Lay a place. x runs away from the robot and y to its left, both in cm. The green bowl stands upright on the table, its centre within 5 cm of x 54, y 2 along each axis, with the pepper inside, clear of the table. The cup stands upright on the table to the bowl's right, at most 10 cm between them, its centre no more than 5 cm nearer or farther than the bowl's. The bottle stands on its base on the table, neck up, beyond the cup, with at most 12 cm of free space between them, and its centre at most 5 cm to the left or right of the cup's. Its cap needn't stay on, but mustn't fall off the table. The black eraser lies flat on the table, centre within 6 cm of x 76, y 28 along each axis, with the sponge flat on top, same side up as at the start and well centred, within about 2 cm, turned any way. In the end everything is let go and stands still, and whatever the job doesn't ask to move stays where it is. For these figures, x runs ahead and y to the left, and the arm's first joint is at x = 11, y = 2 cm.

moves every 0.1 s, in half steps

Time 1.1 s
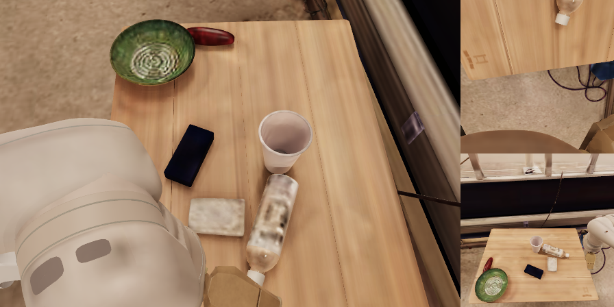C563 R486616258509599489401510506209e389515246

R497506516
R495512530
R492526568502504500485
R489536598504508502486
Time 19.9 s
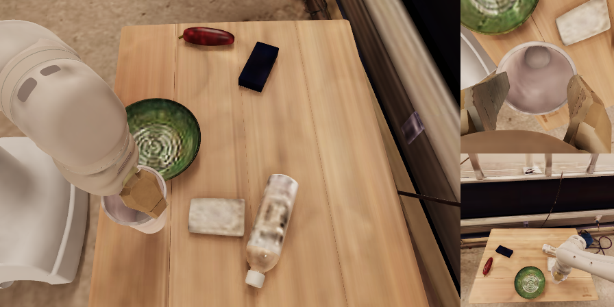C563 R459629297500600500411500545104e388507255

R495568484
R498548494
R502526502
R502516504
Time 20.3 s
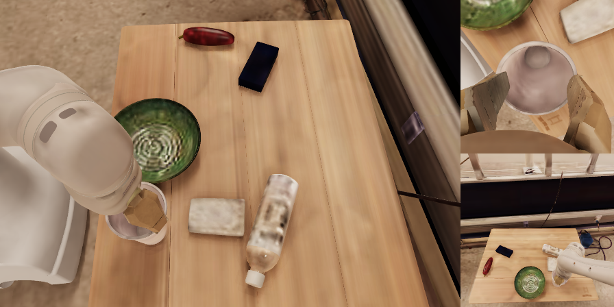C563 R458640294499600501411499545104e393511252

R506506504
R504500504
R506498502
R506498502
R506498502
R506498502
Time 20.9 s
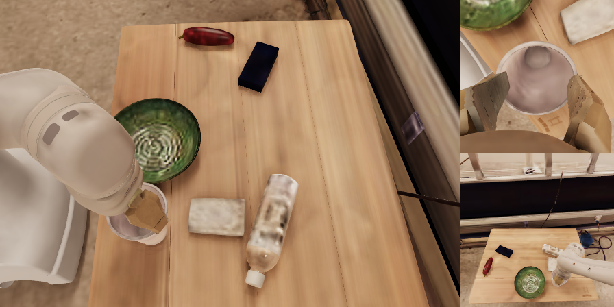C563 R458641294499600501411499545104e394512252

R504498502
hold
hold
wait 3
R500498500500500500531
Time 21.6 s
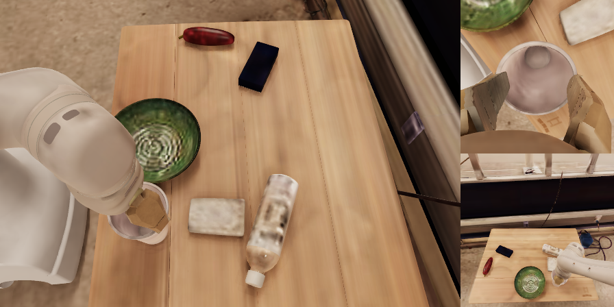C563 R458641294500600501411499545106e394511252

R500498500500500500531
R500480500498500500526
R500462500500500500507
R520446507500512500500
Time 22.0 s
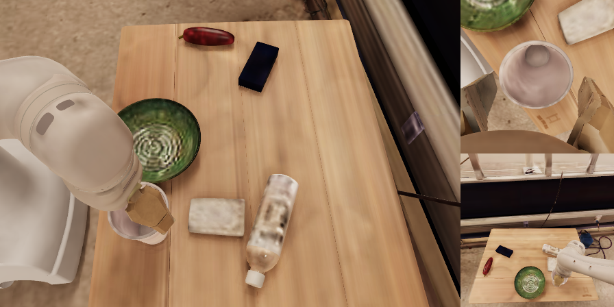C563 R459636295500600501411499546134e393510253

R538438507500524500500
R575460519500556500490
R603488521500588500490
R607528532500592500486
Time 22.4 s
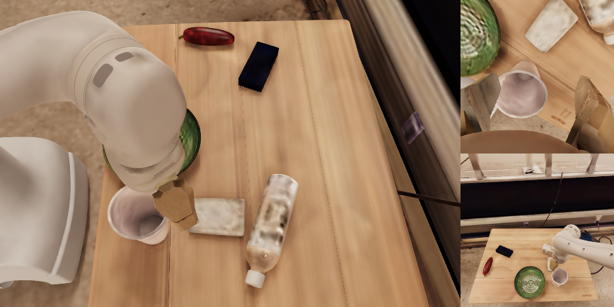C563 R473629297501600501437500578126e400510257

R599554527500592502491
R565580520500580502490
R540596515500570502494
R514576506500540504500
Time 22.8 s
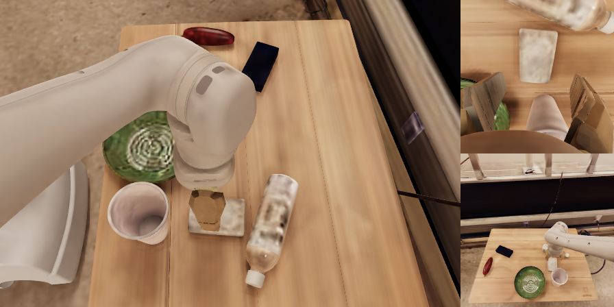C563 R488642300502600500496500600112e421520262

R502552504500510502500
R500524500
R496510500
R498504500
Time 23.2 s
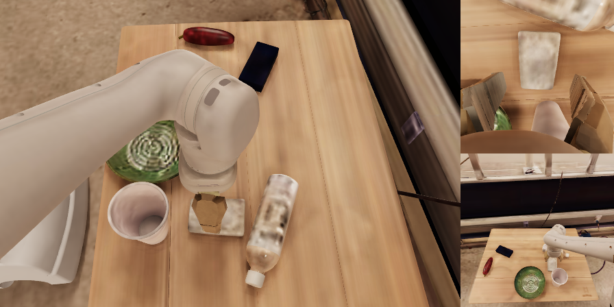C563 R489648301501600500500500600112e425524262

R498504498
R498504498
R498502500
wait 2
R502516498500504500500
R504530498500506500500
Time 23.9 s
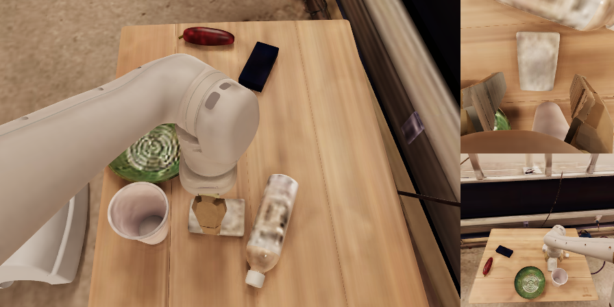C563 R489650301501600500502500600112e425524262

R504554500500506502500
R506570500500508502500
R502562502
R498544502
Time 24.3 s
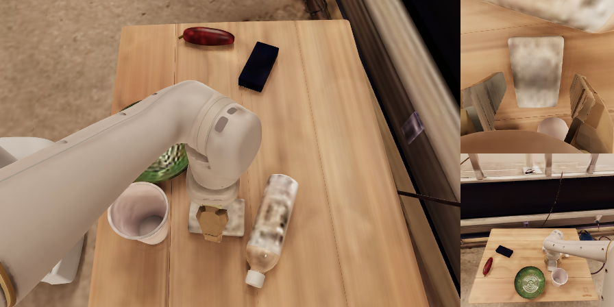C563 R490662301500600500506500600112e431531263

R500524502
R500514500
R500506500500500500460
R500502500500500500460
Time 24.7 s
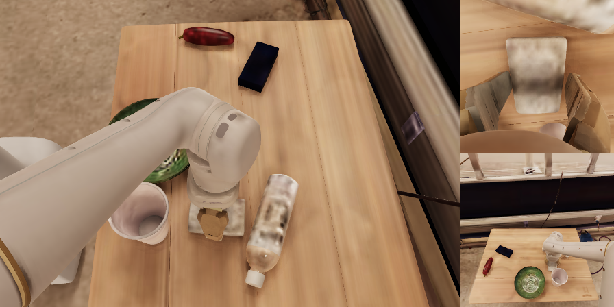C563 R490665301500600500506500600098e433533263

R500500500500500500460
R500500500500500500460
R500500500500500500460
R500500500500500500460
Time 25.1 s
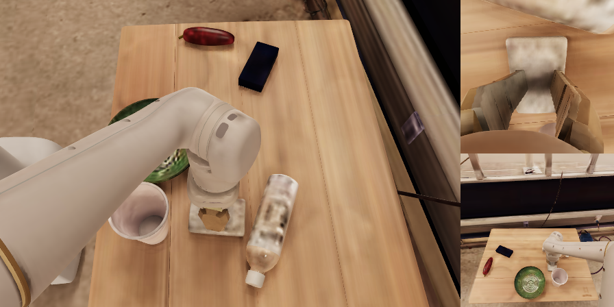C563 R490665301500600500506500600056e433533263

R500500500500500500460
R496486508500500500460
R491472516
R493436542500494498490
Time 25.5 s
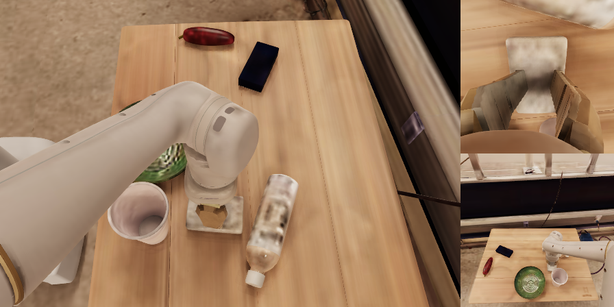C563 R489663302500600500507500600056e432532263

R494410562502486498490
R527410583502472498490
R555424592500462498490
R581452601500456500490
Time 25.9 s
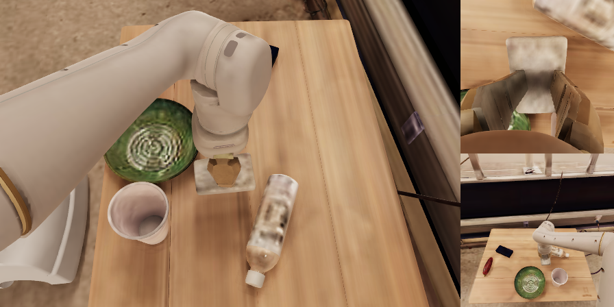C563 R496646318500600500484500599056e433526271

R595472595502452500490
R599498587502454500490
R597506585500456500490
R583512599500454502490
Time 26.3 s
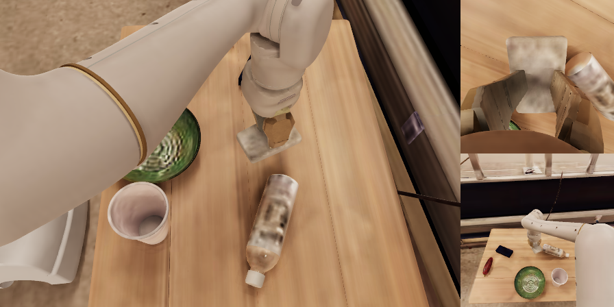C563 R514644333501600500455500589056e445532282

R570512612500454502490
R542512623500454502490
R518512633500452502490
R487510634500452500490
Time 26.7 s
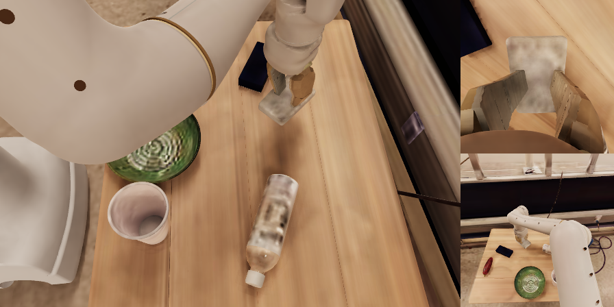C563 R524646360500600500424500565056e456540301

R466508631500454500490
R454512629500456500490
R450516630502460502490
R456528609502474502490
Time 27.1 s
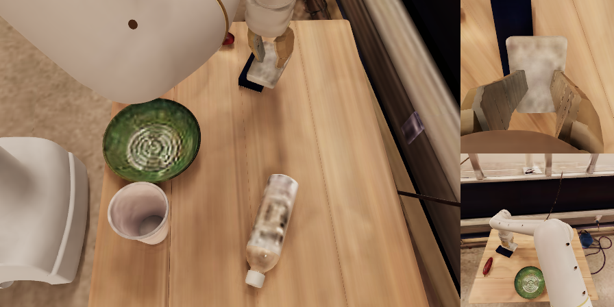C563 R517648382500600500409500543055e459542313

R465536589500488500490
R478540551
R487538526
R496528504
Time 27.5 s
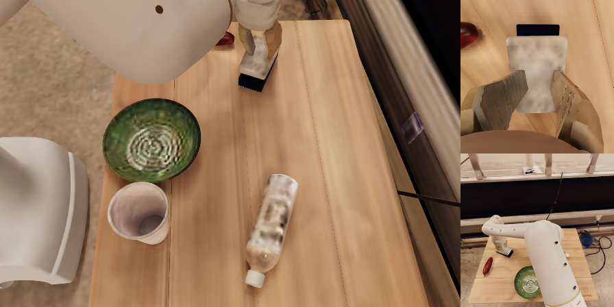C563 R512655394500600500407500538055e462546321

R498518502
R498508500
R500502500
hold
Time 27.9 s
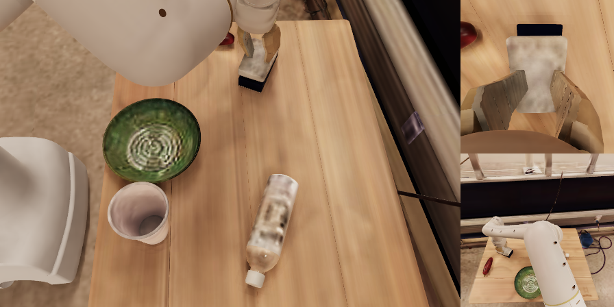C563 R512658394500600500407500538055e462547322

hold
R500498500500500500540
R500498500500500500540
R500498500500500500539
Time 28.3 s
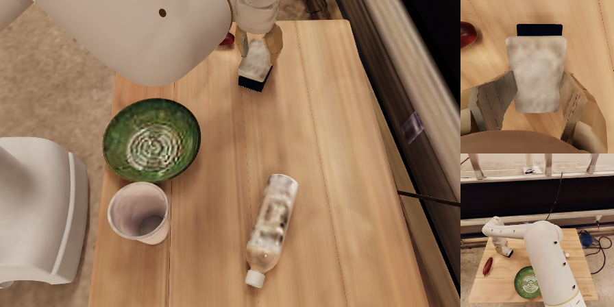C563 R512658394500600500407500538089e462547322

R500496500500500500519
R500482500500500500505
R500466500
R486452514502478500500
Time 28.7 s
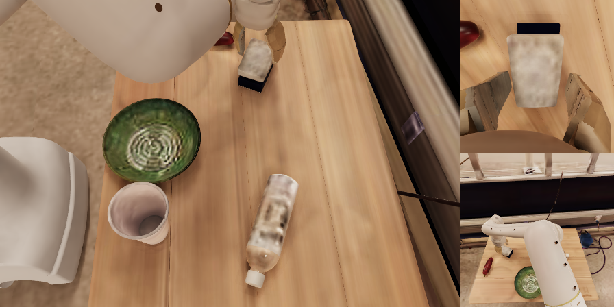C563 R511654394500600500406500534100e461545321

R467444527502456500500
R455456533500432500496
R451470536500414500500
R447484536500412502494
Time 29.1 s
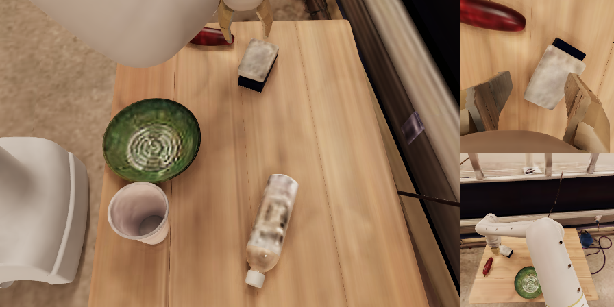C563 R503647400500600500402500481096e459541321

R447486536502414502500
R447490538502412500495
R447490538500410500500
R445494538500412500495
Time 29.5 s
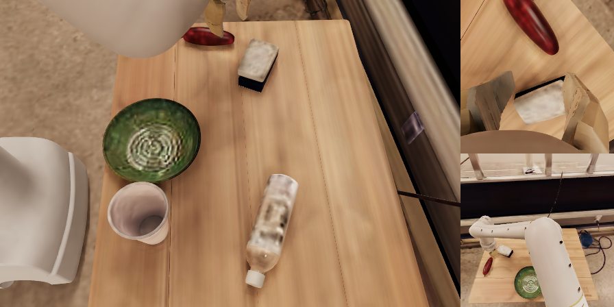C563 R493645407500600500435500424090e459540322

R445496542500412502500
R443504540500416502495
R440512544500422500500
R457522529500454500500
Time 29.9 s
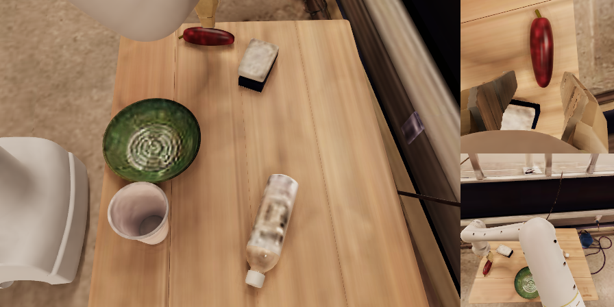C563 R483646415500600500486500401085e459541327

R475524517500484502500
R490516506
R494506504
R498502502
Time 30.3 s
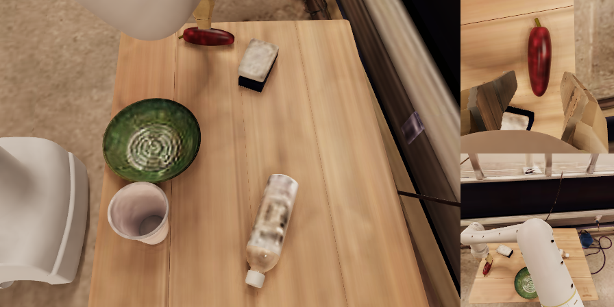C563 R481649416499600500490500400085e460543329

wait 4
R498516502
R496530502
R496554500
R498570498
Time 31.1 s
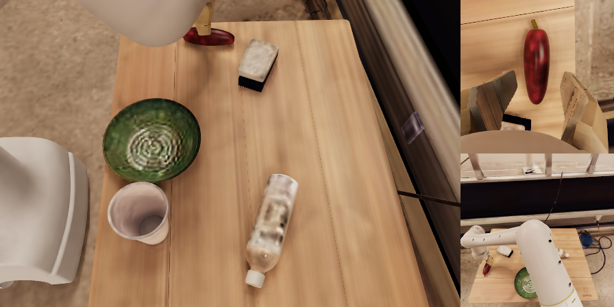C563 R480656417500600501491500400085e461546330

R498564494
R500546494
R502526496
R502516496
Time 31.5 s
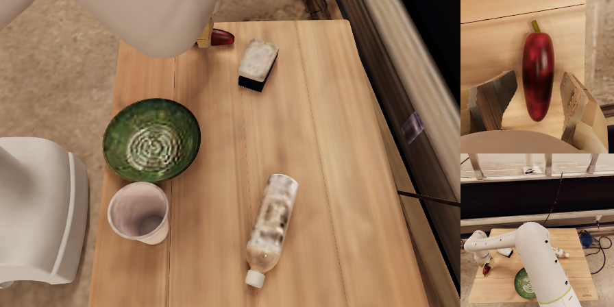C563 R480664417499600500491500400085e463551332

R504508498500502500460
R504504496498502500460
R504502496498502498460
R502502496500502500460
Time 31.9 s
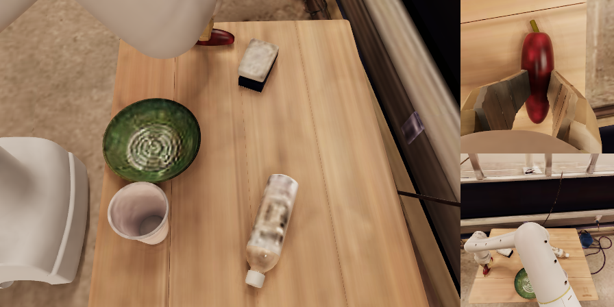C563 R480665417499600500491500400041e463551332

R502500496500500500460
R502500496500500500461
R502500498500502500461
hold
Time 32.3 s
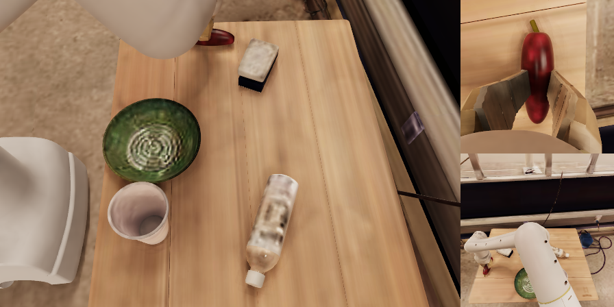C563 R480665417499600500490500400041e463551332

hold
R502484498
R502468498
R493444472
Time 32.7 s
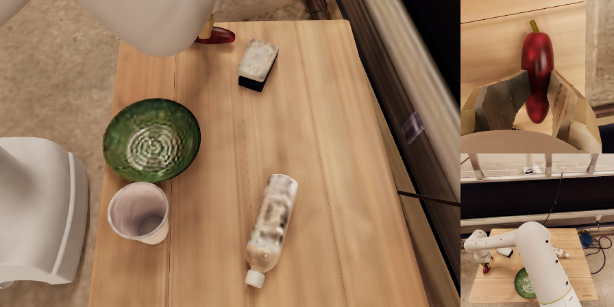C563 R480663416499600500490500401041e462550331

R482428447
R475438413
R466456393
R462474379
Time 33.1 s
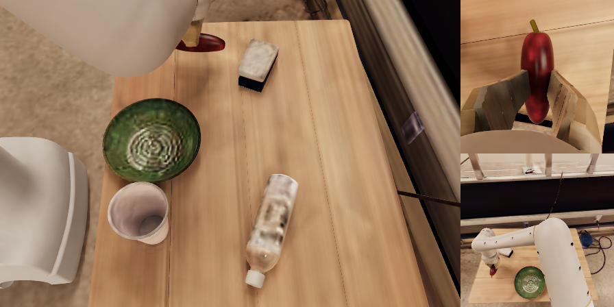C563 R474652400499600499490499400041e457540315

R464480379
R464490379
R462496379
R460500379
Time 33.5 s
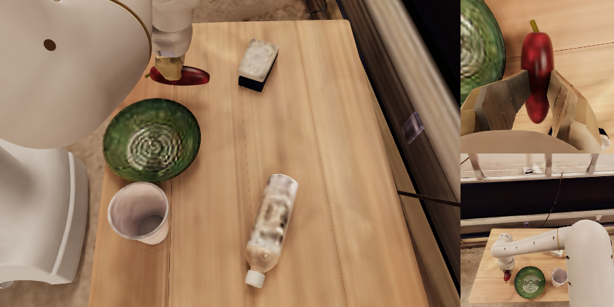C563 R465651372499600500490500400041e447532291

R462502379
R462508381
R462512381
R467520401
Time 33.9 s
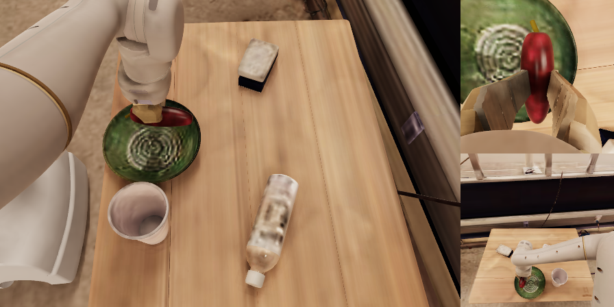C563 R458654347499600500490500400041e435527275

R475526419
R485530455
R493532480
R496526498
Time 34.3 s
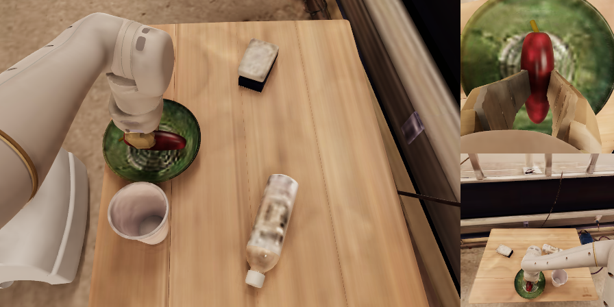C563 R455660339499600500490500401041e432528269

R498518500
R500508502
hold
hold
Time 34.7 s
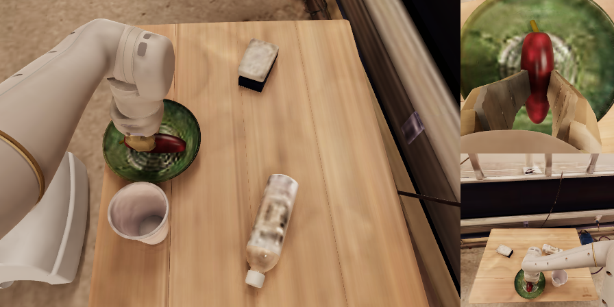C563 R455661339499600500490500401041e432529269

hold
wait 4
R500500502500500500531
R500498502500500500531
R500484500500500500526
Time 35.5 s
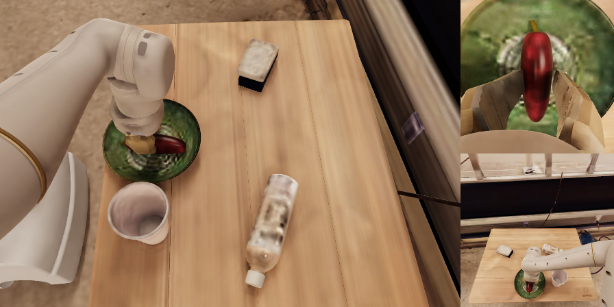C563 R455661339499600500490500401066e432529269

R500468500500500500507
R510436494500498498500
R518414487500494496500
R549420460504474490507
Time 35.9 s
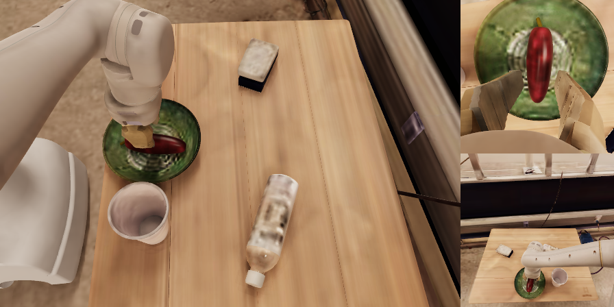C563 R456651338499600500493500400070e426523267

R574436434508454488507
R587458411508446486510
R591472409509440484507
R589484407511438484510
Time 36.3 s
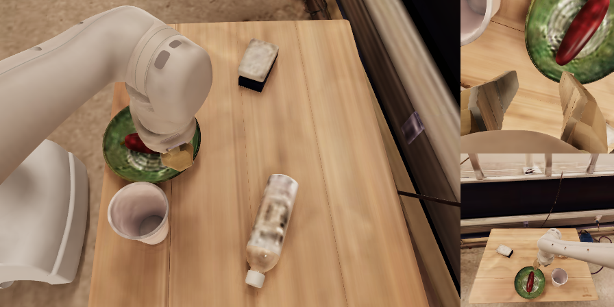C563 R475640322509599510543505410083e417523258

R589490409511440484508
R589496405510440486511
R587500409510438486507
R589506411510440486510
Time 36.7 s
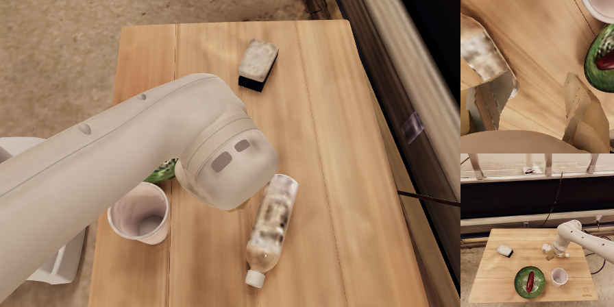C563 R492639306513597522578504437095e416530251

R589508413510440486507
R579514427508458490506
R568520438506476496500
R543524469504488500500
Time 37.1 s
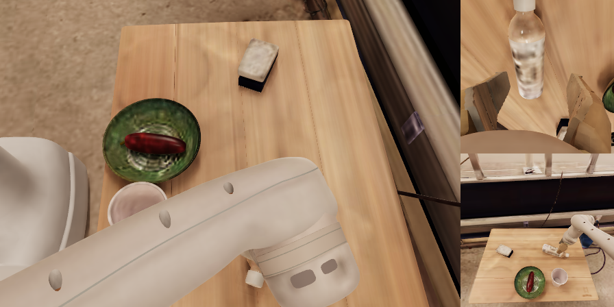C563 R509640290511594531594500467103e423542248

R524526489
R508514498
R502504500
hold
